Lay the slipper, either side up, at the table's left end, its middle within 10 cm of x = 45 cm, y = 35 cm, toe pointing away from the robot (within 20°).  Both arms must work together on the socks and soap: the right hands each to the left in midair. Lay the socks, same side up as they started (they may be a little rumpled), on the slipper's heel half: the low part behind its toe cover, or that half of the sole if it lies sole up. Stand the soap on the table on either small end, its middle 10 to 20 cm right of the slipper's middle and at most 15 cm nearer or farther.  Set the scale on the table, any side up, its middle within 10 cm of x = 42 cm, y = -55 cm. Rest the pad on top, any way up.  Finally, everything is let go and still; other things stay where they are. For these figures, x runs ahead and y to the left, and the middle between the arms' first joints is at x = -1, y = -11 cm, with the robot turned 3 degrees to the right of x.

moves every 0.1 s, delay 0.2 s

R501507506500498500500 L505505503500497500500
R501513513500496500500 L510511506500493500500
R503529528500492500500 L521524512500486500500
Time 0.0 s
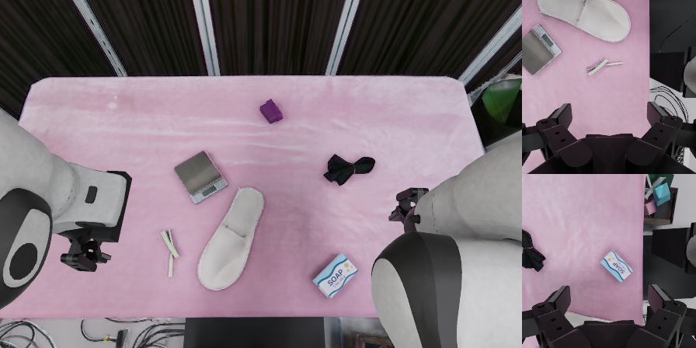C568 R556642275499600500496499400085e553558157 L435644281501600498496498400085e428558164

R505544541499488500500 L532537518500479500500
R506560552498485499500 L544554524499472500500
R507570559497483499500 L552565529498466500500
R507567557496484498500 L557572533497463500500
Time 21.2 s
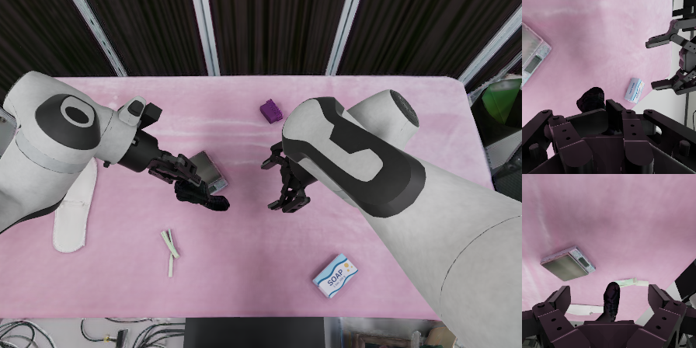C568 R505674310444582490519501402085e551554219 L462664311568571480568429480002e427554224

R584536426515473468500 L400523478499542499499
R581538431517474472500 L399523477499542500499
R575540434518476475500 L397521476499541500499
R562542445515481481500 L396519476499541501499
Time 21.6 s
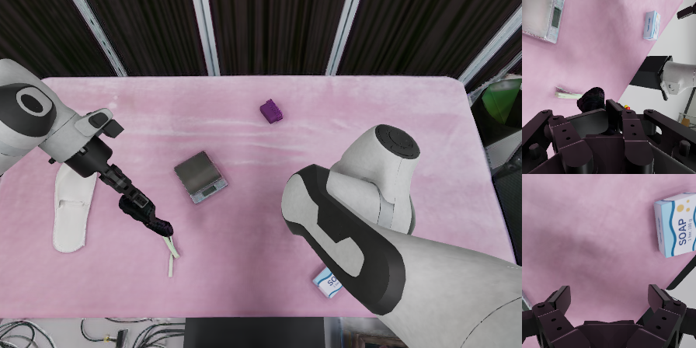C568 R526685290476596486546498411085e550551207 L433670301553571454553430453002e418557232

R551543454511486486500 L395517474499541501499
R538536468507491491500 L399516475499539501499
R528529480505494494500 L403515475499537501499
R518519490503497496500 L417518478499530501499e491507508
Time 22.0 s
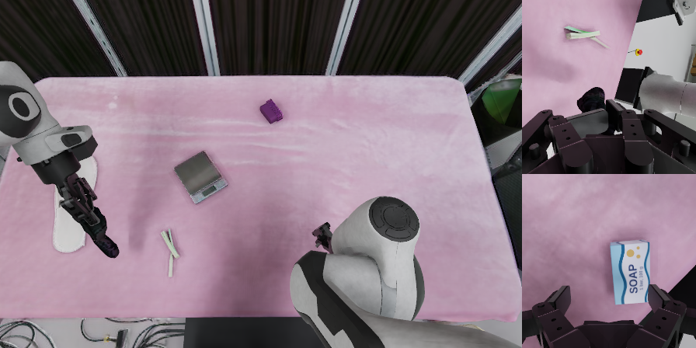C568 R542697275496600496561500421085e549550199 L405677292529571436527430434002e411562239

R511513496502498498500 L428521483499524502499e492507507
R507509498 L445521488500517503499
R506507498 L459519491500513503499
R506507498 L473512494500508503499
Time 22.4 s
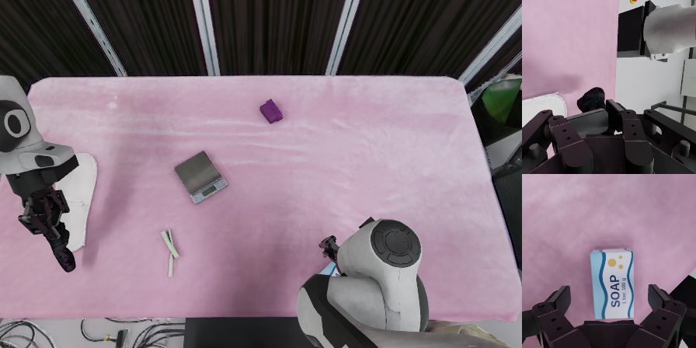C568 R546701272499600499564500423085e549550200 L384683286509570430505429430002e408565242

R507507498 L480505496500505504499
R506507497 L482500498501504504499
R504506496 L482498498501503504499
R502503497 L482498498501503504499
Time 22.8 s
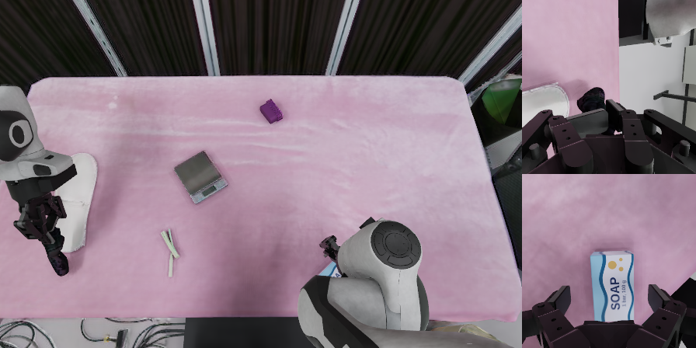C568 R547702272500600500564500424085e549550201 L380688285505570429500429430002e407566243

L482497497501503504499
L485497497501502503499
R500498501 L490497498
R500498501 L496497498
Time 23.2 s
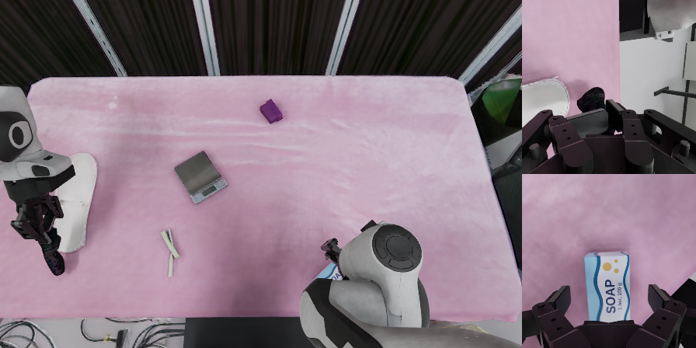C568 R547704271500600499564500423085e549551203 L377688285502570429500429430002e407566243

L499497499
L501497499
L501497499
L502498499
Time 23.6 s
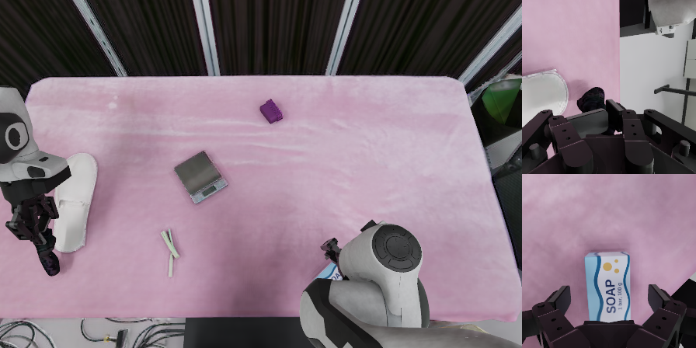C568 R547704271500600500564500424085e549551203 L375688284501571429500429429002e407566243

L502499499
hold
hold
hold
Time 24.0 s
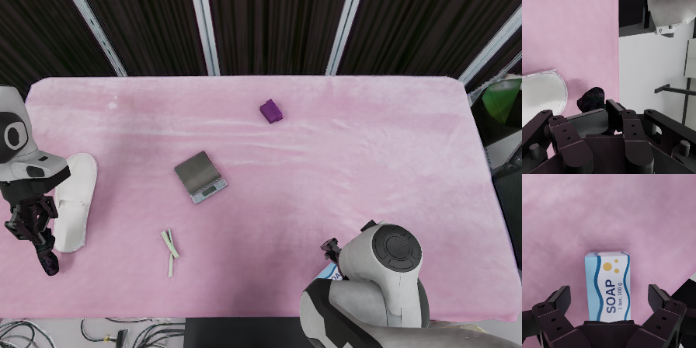C568 R547704271500600500564500424085e549551203 L375687284501571429500429429002e407566242

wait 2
R501505502500499500500 L500507508
R502512503500498500500 L500514515500498500499
R502520503 L501522525
R501528501 L501530533499497500499
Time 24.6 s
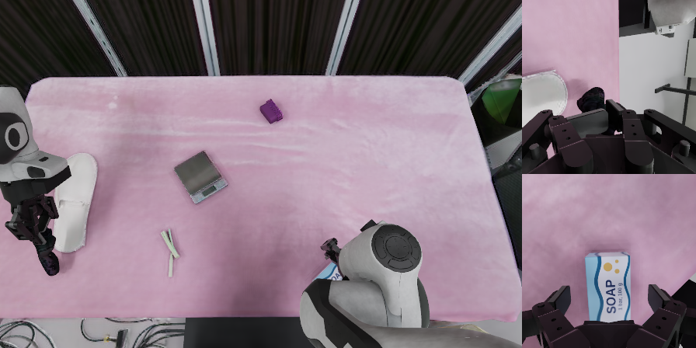C568 R548703272501600500566500425085e550551204 L376687285501571430500430429002e407566243

R498531498 L500535540498497500499
R496531497497501502500 L499538543498496500499
R495526498497501503500 L498538543498496500499
R496520500498502503500 L498536542497496501499
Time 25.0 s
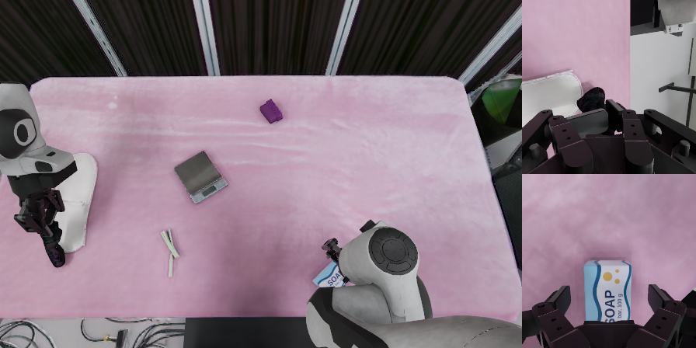C568 R549707272502600502567500426085e551551209 L376692291500572431499431428002e406570247

R498514502498502502500 L498530537497496501499
R499511503499502502500 L498526531497496501499
R499509503499502502460 L498520524497496501499
R498509502499502502460 L498516518497496501499
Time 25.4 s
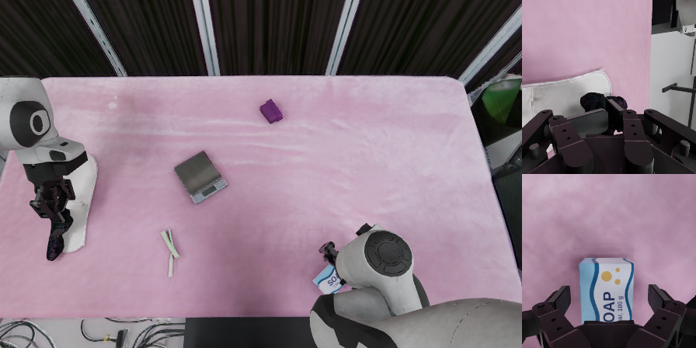C568 R548711271502600501568500426085e554553215 L376700300501572431500431428002e403578255

R498509501498502502462 L498513513498497501499
R498509501498502502478 L498511511498497501499
R498507500498501501493 L499511509499497501540
R498505499e502502507 L499511508498497501540
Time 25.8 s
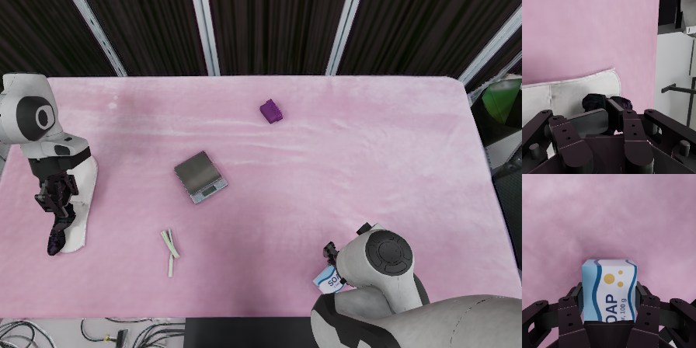C568 R548711272501600501567500426049e554553215 L376702304501571430500430429002e402582258

R497494499 L499511508498497501540
R497484499 L499511507498497501538
R483469508495505504490 L499505513498497500526
R471454516494508506490 L498499517498498500515
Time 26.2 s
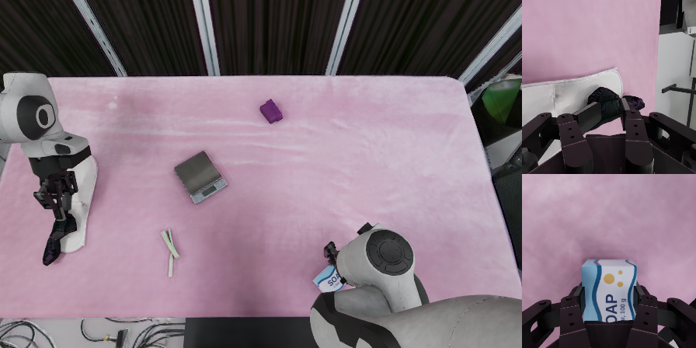C568 R548711272500600501566500425047e554553215 L376703305501572430501430428031e402583259

R449447531492514512490 L498490525
R431446541490519516490 L498483531
R418450546489522521490 L499478535
R412457548488525523490 L499476537
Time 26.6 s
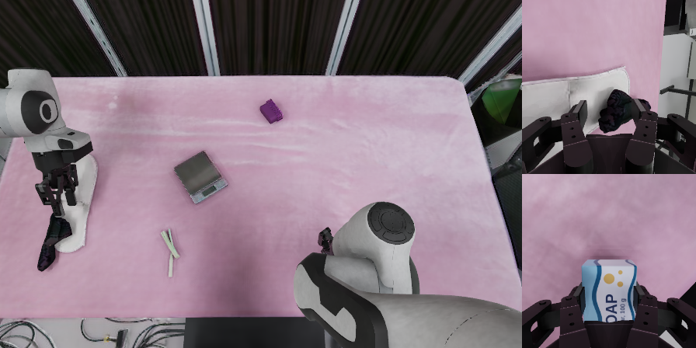C568 R538700279490599493555499416047e550552209 L375703310501570429502429430051e401588263

R410463548489526525490 L499473538
R408468549489526527490 L499471537
R410472548490524527490 L500475531
R412473547491523527490 L500479525501499497500
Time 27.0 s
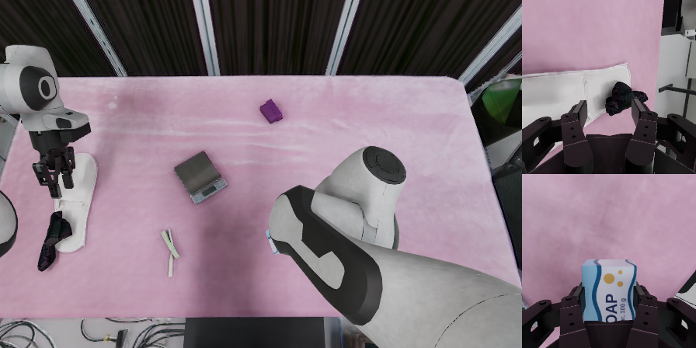C568 R517688293470595491534502406047e549552210 L374697319500570429503429430051e402592266

R422475541493520524490 L509484514503500494534
R431476535495517521490 L517487506505500492534
R447480524496512516490 L536484498509500487533
R459483517498509512490 L550478493513500483521
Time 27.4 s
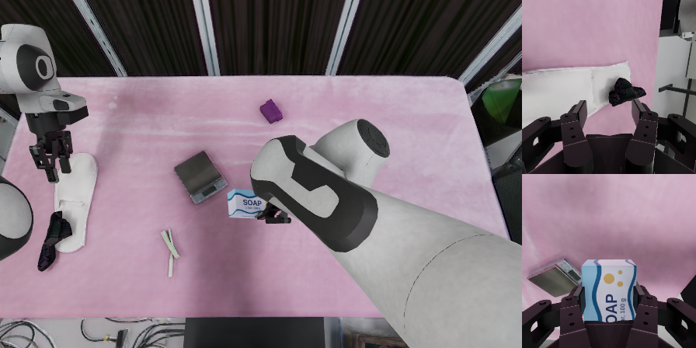C568 R493680308445583497507501400047e549555220 L375692326501571430504430429064e403595268

R471488510499506508490 L568468486518499479510
R479491505500503506490 L579460478522499476500
R484493502500502504490 L586455471524497475500
R485494501500501504490 L588454465524496476500
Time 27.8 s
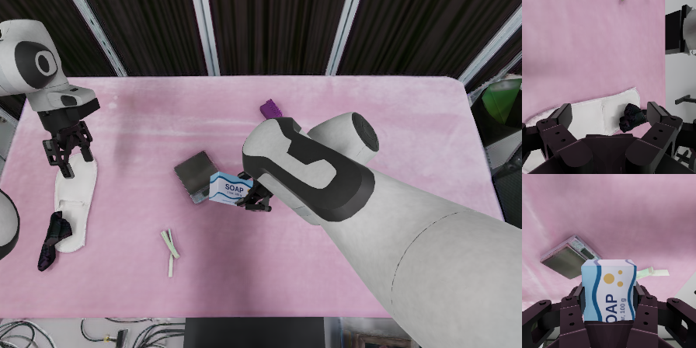C568 R487678312438579499501499400047e549556224 L390690329513578438495438421085e404588264

R485493501500501504490 L588457461524494476500e534424422
R485493501500501504490 L587461461523493477500
R487494500 L586465462523491478500
R491496500 L585467464522489479500
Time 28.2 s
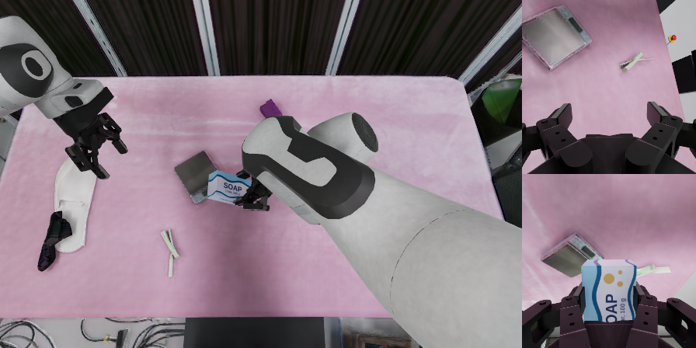C568 R486677313437578500499499400047e549556224 L418678326539582458485461409085e409570248

R496499500 L579469466521488480500
R500500500 L572472468519487482500
L558477471516488486500
L546481475514489489500
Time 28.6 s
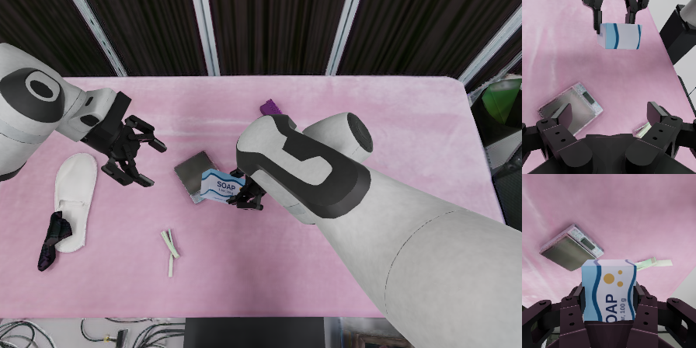C568 R483676313436577500499499400047e549556224 L447667321564574479488483402085e419558233

L530487480511491493500
L519492484509493496500
R502500500 L508496488507495499500
R502500500 L502499491505496500500
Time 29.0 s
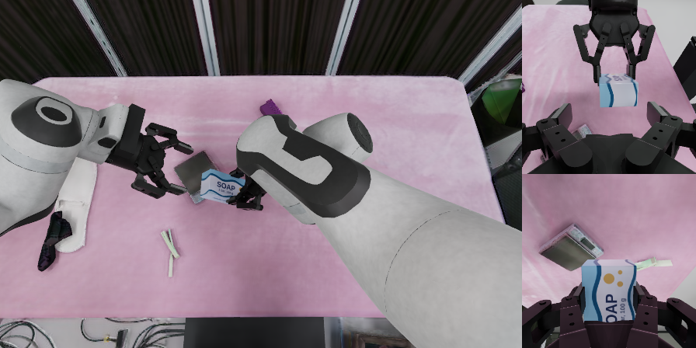C568 R483676313436576500499499400047e549556224 L463661316576565493496495400085e427553222

L498500493504497501500
L497501493504497502500
L497501493504498502500
L497501493504498502500
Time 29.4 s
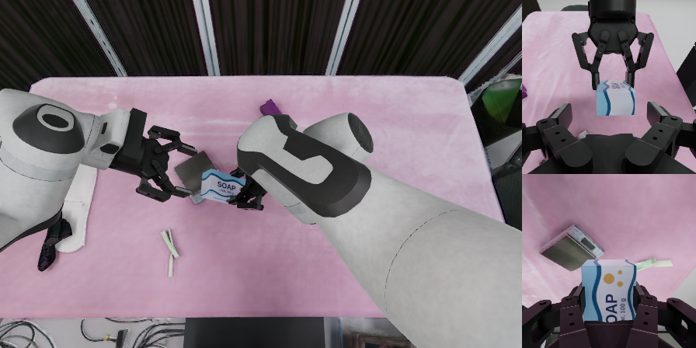C568 R483676313436576500500499400047e549556224 L465660315577563496497496400085e429552220

L498500493503498502500
L498499494503499502500
L499498496
L500498498
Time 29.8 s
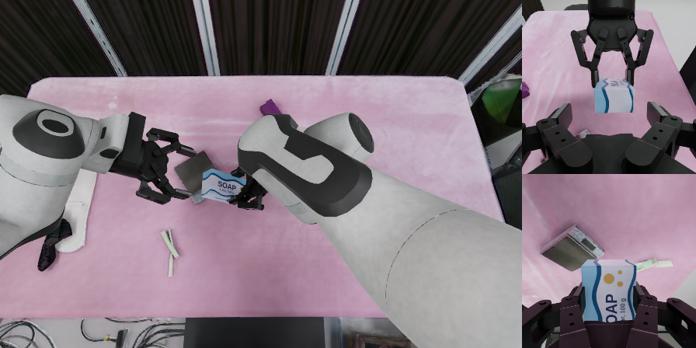C568 R483676313436576500499499400047e549556224 L465661314577564498499499400085e430552218

hold
L501501502
L501502502
L500502502
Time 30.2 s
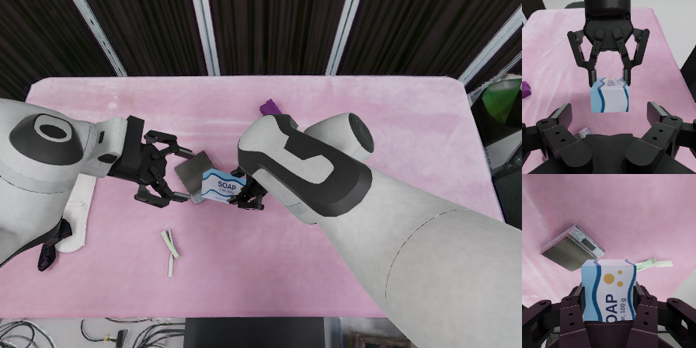C568 R483676313436576500499499400047e549556224 L464660313576565500499501400085e432551215

L500502502
L500502502
L500502502
L500502502
L500502502
L500502502
L500501503
L500500503
L500499503
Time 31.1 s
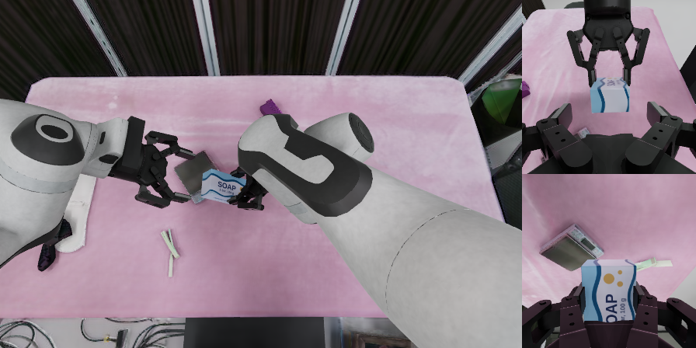C568 R483676313435576500500499400047e549556224 L464660313576565500499500400085e431551215

L500498503
L500498503
L500498502
hold
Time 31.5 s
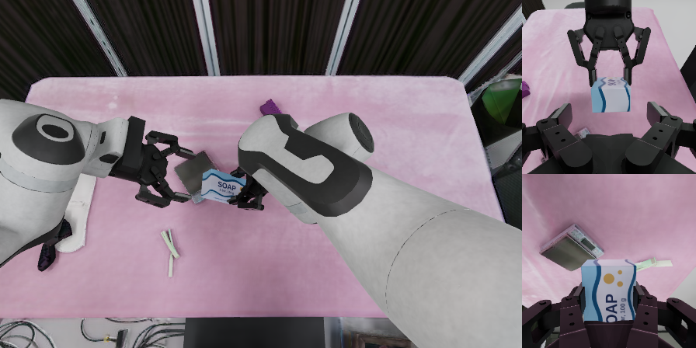C568 R483676313435576500500499400047e549556224 L464661313576565500499500400085e431551216

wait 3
L506507498499500499500
L511514497
L520522497499500498500
L526528496
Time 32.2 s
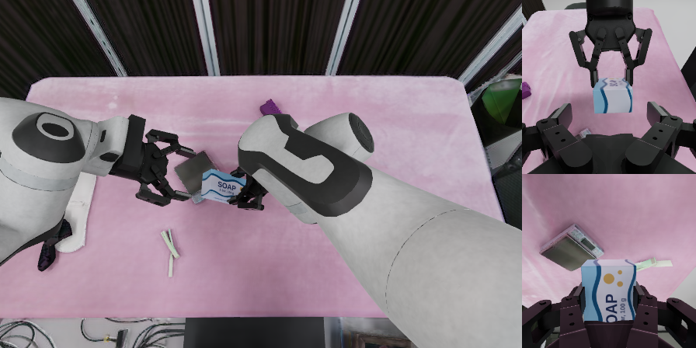C568 R483676313435576500500499400047e549556224 L465661314576564500499500400085e431552217

L525527495
L521523494
L514516495
L509510496
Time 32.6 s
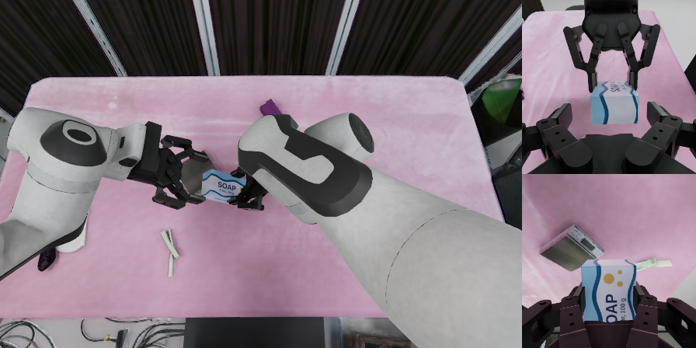C568 R483676313435576500500499400047e549556224 L471667314578563499499499400085e429553221

L504506496
L502504496
L502503496501500501460
L502503496501500501460
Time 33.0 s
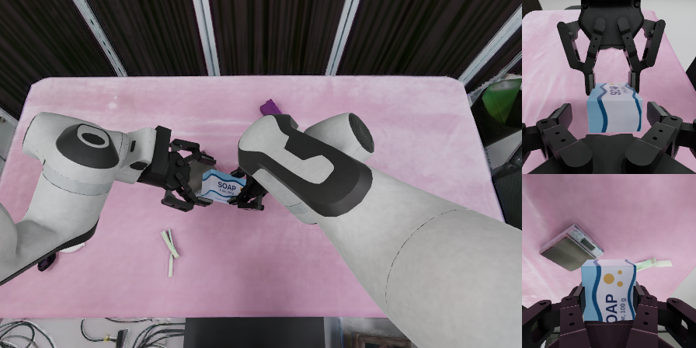C568 R483676313435576500500499400047e549556224 L474670314578562498499499400085e428553223

L502503496501500501460
L501503496501500501475
R498499498 L500501498501499501488
R495498498 L498500499
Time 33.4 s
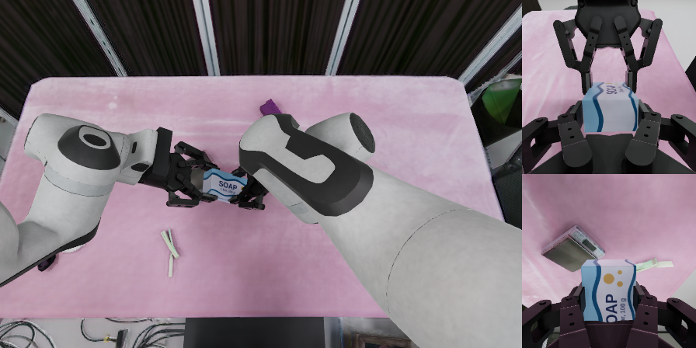C568 R484676313436577500499499400047e549556224 L475670313578562498498499400052e428553223

R495498498 L498500500
R495497498 L498500500
R495497498 L498500500
R495497498 L498500500
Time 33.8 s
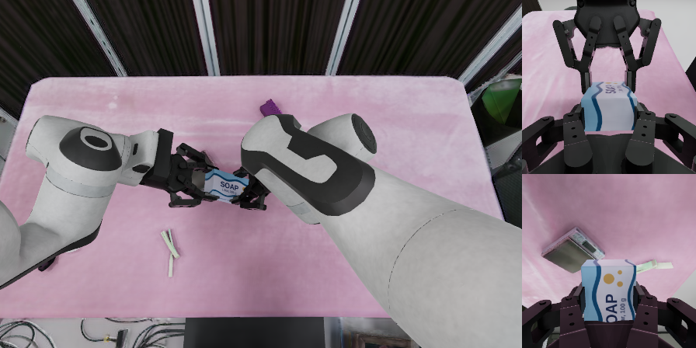C568 R484677313436577500499499400047e549556224 L475670313579562498499499400048e429553223

R495497499 L498500500
R495497499 L498500500
R496497499500500500538
R496497499500500500538
R497497499500500500538
R501498501500501499525
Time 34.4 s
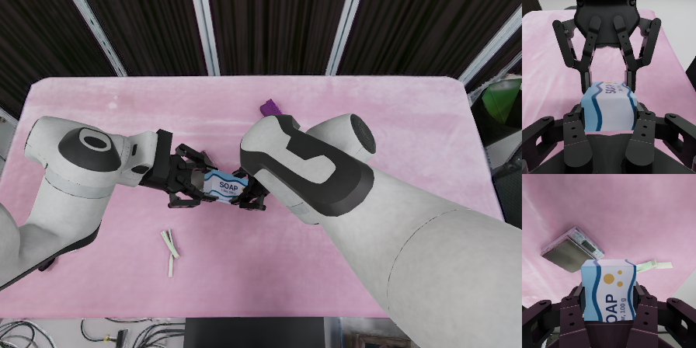C568 R484677313436576500500499400053e549556224 L475670312578562499499499400048e429553223

R513494505501503499512 L493492500
R522488506501503499500 L486486499
R516490498500510493460 L468487505500500506490
R507493489499517487460 L453487510499501512490
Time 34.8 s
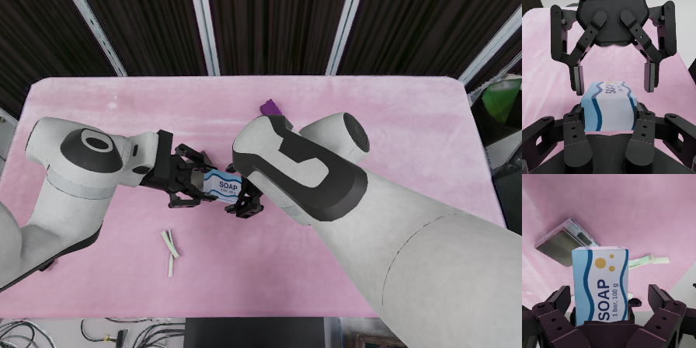C568 R481674312435576499501500400085e548556223 L474671313577563500500500400047e429553223

R487509478497525479460 L435497519499502522490
R485514477499520480477 L449498517498500518490
R479522475499520480492 L444506523498499522490
R483522482500517483500 L463506515497500516490
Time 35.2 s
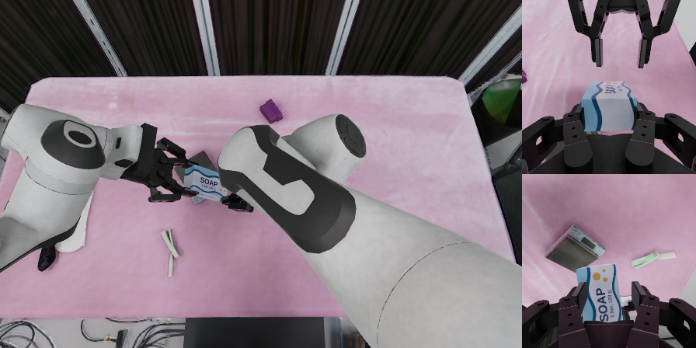C568 R479672310443582506485496401046e546554217 L461671316569573501499502400048e428553222

R487524487498518484500 L451513522497500521490
R484525490498518485500 L463510518497500515490
R480526492497518486500 L448517526497499521490
R476529492497519487500 L461514521497499515490
